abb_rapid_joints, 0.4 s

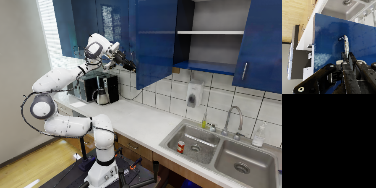R joints -36 -72 24 -130 -16 100 42, 251 -72 852, 31 -76 -57, 92 38 -1, 8. Camera -500 -636 1080, 75 54 -37, 58 -81 0
MoveAbsJ [-36.3,-72.0,23.6,-130.2,-16.0,100.2,42.1], vmax, fine, tool0;
g_MoveTo 7.9;

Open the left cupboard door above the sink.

MoveAbsJ [-41.6,-71.5,33.0,-121.5,-11.0,91.3,48.4], vmax, fine, tool0;
g_MoveTo 0.0;
